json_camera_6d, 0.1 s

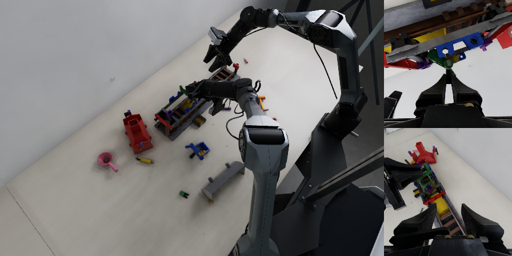R 69 -256 941, -63 62 47, -28 -75 60, 57. L -7 -148 874, -76 -14 64, -63 43 -65, 12. Camera 797, 0 -52 -85
{"right": {"position": [0.069, -0.256, 0.941], "rotation": [-0.722, -0.246, -0.646, -0.283, -0.747, 0.601], "gripper": 0.057}, "left": {"position": [-0.007, -0.148, 0.874], "rotation": [0.182, 0.893, 0.411, -0.630, 0.427, -0.649], "gripper": 0.012}}

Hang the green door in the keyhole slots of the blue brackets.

{"right": {"position": [0.069, -0.256, 0.941], "rotation": [-0.722, -0.246, -0.647, -0.284, -0.747, 0.601], "gripper": 0.057}, "left": {"position": [-0.007, -0.145, 0.880], "rotation": [0.182, 0.895, 0.408, -0.633, 0.424, -0.648], "gripper": 0.000}}
